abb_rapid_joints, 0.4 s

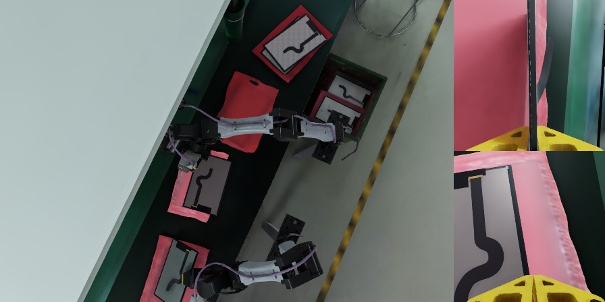R joints 26 140 122 -48 -40 -54, 452 113 91, 0 72 -69, 100 0 -1, 0. L joints 45 84 36 12 7 -69, 297 492 102, 66 48 -58, 62 10 78, 3. Camera 291 136 1486, 4 -9 -99, -91 -42 0
T_ROB_R: MoveAbsJ [26.4,140.4,122.5,-47.6,-40.5,-54.0], vmax, fine, tool0;
T_ROB_R: g_MoveTo 0.0;
T_ROB_L: MoveAbsJ [44.9,84.4,36.4,12.1,7.3,-68.8], vmax, fine, tool0;
T_ROB_L: g_MoveTo 2.7;

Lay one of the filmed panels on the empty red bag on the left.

T_ROB_R: MoveAbsJ [27.2,146.3,130.4,-56.6,-34.7,-42.8], vmax, fine, tool0;
T_ROB_L: MoveAbsJ [46.2,91.5,33.4,27.8,5.8,-70.8], vmax, fine, tool0;
T_ROB_L: g_MoveTo 0.0;
